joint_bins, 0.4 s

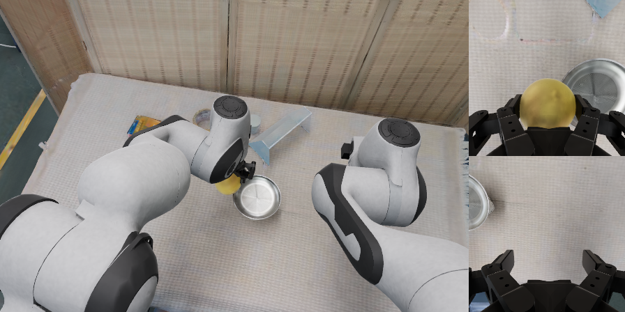R joints 1 -21 -2 -149 0 128 -43, 406 -256 244, 0 0 -100, -5 -100 0, 85. L joints -19 12 -4 -127 2 139 -67, 503 33 149, 0 1 -100, -5 -100 -1, 63. Camera 27 -3 1116, 49 2 -87, 8 -100 2

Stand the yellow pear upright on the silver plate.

128 128 128 128 128 128 128 255 118 132 123 135 130 125 112 70
